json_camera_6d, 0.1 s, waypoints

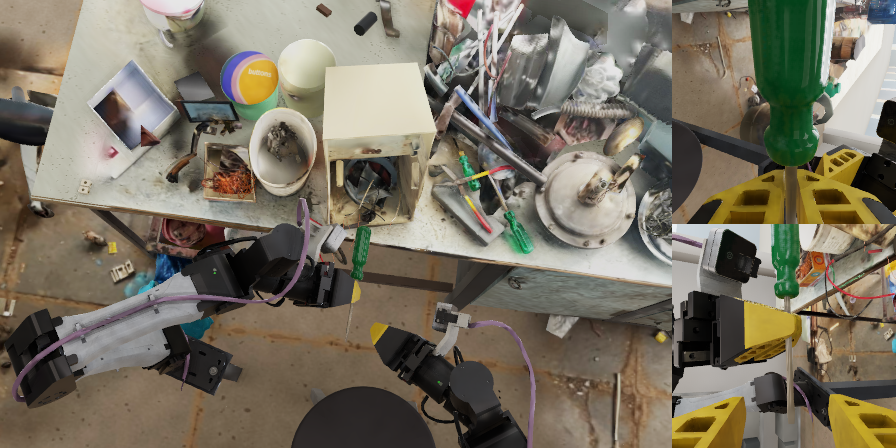R 73 166 1039, -71 -55 45, 37 25 89, 44. L 26 111 1075, 85 24 47, 50 -9 -86, 5. Camera 1267, 0 -26 -97
{"right": {"position": [0.073, 0.166, 1.039], "rotation": [0.600, -0.799, -0.024, 0.372, 0.253, 0.893], "gripper": 0.044}, "left": {"position": [0.026, 0.111, 1.075], "rotation": [0.168, -0.965, 0.200, 0.498, -0.092, -0.862], "gripper": 0.005}}

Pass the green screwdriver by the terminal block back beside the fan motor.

{"right": {"position": [0.073, 0.167, 1.039], "rotation": [0.597, -0.802, -0.034, 0.382, 0.246, 0.891], "gripper": 0.044}, "left": {"position": [0.026, 0.111, 1.070], "rotation": [0.173, -0.964, 0.201, 0.485, -0.094, -0.870], "gripper": 0.000}}
